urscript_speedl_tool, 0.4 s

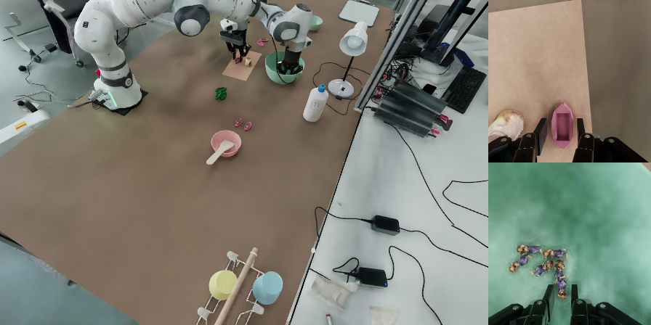R 272 854 1122, -1 100 0, 100 1 -10, 23. L 19 862 1288, 0 100 0, -90 0 44, 37. Camera 883, 5 82 57, 100 -6 0

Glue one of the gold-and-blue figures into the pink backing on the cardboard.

speedl(in_tool([-0.001, 0.001, -0.001, 0.00, 0.00, 0.00]), a=5) # right
rq_move(254) # right
speedl(in_tool([-0.029, -0.011, -0.080, 0.00, 0.00, 0.00]), a=5) # left
rq_move(149) # left
